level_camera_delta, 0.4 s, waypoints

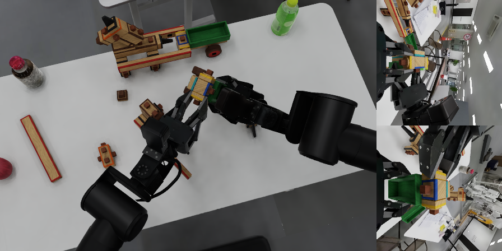R 72 820 323, -58 59 56, 39 -41 83, 52. L 20 764 280, 50 11 86, 86 -15 -48, 31. Camera 1045, 0 96 28, 100 0 0

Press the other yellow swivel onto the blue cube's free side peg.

R498501497499499500459 L496505493500499500469
